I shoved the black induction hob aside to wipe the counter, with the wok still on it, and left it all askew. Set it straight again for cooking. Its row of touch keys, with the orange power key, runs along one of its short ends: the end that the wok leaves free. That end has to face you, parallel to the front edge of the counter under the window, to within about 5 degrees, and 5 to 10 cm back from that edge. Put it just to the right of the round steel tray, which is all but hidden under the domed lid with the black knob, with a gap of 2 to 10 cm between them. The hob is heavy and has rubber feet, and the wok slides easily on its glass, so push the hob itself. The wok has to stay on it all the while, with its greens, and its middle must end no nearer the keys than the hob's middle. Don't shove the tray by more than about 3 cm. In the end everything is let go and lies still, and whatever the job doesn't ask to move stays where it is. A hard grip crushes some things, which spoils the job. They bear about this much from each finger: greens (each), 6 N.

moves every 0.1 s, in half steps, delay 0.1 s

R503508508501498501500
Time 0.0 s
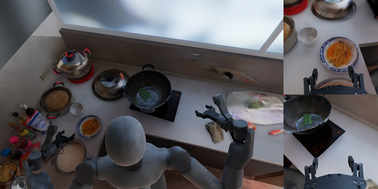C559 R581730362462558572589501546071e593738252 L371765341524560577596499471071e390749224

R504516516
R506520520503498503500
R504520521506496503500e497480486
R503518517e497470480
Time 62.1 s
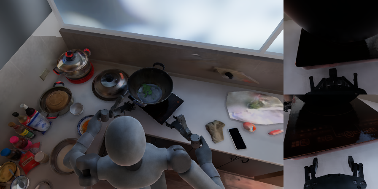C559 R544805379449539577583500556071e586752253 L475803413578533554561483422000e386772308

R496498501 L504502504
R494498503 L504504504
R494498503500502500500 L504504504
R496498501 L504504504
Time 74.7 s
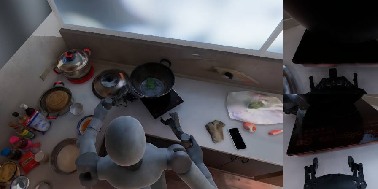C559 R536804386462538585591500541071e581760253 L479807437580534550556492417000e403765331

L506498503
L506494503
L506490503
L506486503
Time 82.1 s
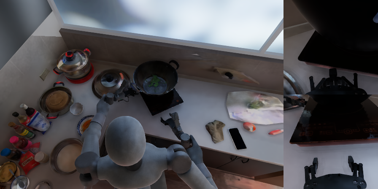C559 R536804386462538585591500541071e581760253 L481800445579532552558487420000e411760337

L475548475490498507500e480516480
L475554486490496507500
L480550489490498507500
L480550489490498507500
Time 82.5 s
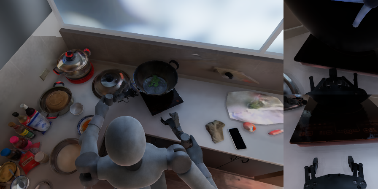C559 R536804386462538585591500541071e581760253 L481799443580531551557486419000e407762334

L479552490492498508500
L476552490492496508500
L483538492494498506500
L492520494
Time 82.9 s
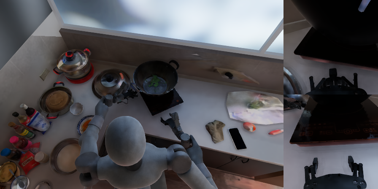C559 R536804386462538585591500541071e581760253 L480803442579534551558486420000e407763334

L497510497
L499506499
L499504499
hold
hold
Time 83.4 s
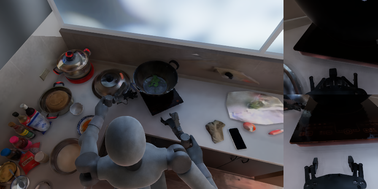C559 R536804386462538585591500541071e581760253 L479805441579535551558486420000e407763334

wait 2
R506498503500498500500 L492496492501500501540
R511498506500494500500 L486490483503502503540
R514498508500492500500 L484488482503502503540
R517496511500492500500 L484486482503502503540
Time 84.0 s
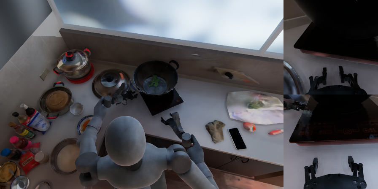C559 R537804386460538583590500544071e582759254 L477804439578536551558487420035e403764332

R517496511501494501500 L483486480504502504529
R518496510501494501500 L482486482504502504516
R518498510500492500500 L483484480
R520496511501492499500 L482484482504502501500
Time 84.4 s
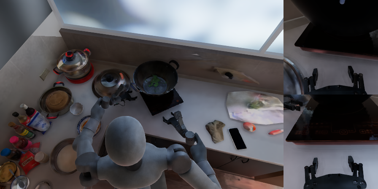C559 R540804387455538581587501548071e585758257 L473802435578537550557491418070e398765328

R520494511501492499500 L482484482504502501500
R514496508 L486488486
R514496508500496500500 L486488486501502501500
R517496508501492501500 L483486483503502503500
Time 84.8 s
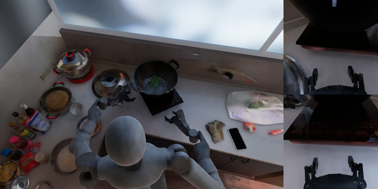C559 R544804389451538578585500553071e587757260 L470800432578538550556493418070e393765325

R523496511503492500500 L482484482
R521498510500494500500 L482486482
R518496510500494500500 L482486482501502501500
R520496511500492500500 L480484483
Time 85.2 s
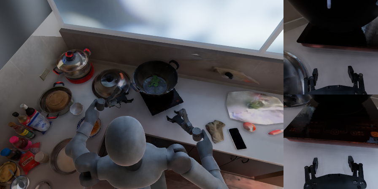C559 R547804390447538576582501557071e589756262 L466798428578538550556495417070e388764321

R517496508 L486486486503502500500
R518496510501496499500 L486488486
R517496508503494500500 L484486482501502501500
R521496510501492501500 L480484480
